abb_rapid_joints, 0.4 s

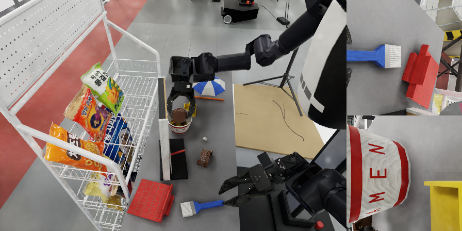R joints -29 -15 13 -59 -173 5 -81, 496 -72 70, 2 88 -48, -100 3 0, 70. L joints -2 60 -72 -123 54 -24 76, 311 254 46, 78 25 -58, 30 -95 0, 35. Camera 433 588 763, 9 -69 -71, -99 -13 -1
T_ROB_R: MoveAbsJ [-29.3,-15.4,13.2,-59.3,-173.1,5.1,-80.9], vmax, fine, tool0;
T_ROB_R: g_MoveTo 69.9;
T_ROB_L: MoveAbsJ [-1.8,60.4,-72.0,-122.6,53.6,-24.4,75.5], vmax, fine, tool0;
T_ROB_L: g_MoveTo 34.6;

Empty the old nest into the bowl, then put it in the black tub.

T_ROB_R: MoveAbsJ [-28.4,-18.5,17.1,-81.2,-164.7,-16.4,-83.5], vmax, fine, tool0;
T_ROB_R: g_MoveTo 28.5;
T_ROB_L: g_MoveTo 33.9;
